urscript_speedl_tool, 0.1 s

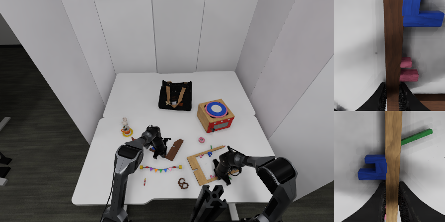R 276 947 370, 0 100 0, 32 0 -95, 14. L -39 945 508, 23 97 -12, 48 -1 88, 14. Camera 961, -1 73 68, 100 2 0

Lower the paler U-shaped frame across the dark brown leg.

speedl(in_tool([-0.011, -0.005, -0.026, 0.00, 0.00, 0.00]), a=5) # right
rq_move(249) # right
speedl(in_tool([-0.006, 0.002, -0.030, 0.00, 0.00, 0.00]), a=5) # left
rq_move(246) # left
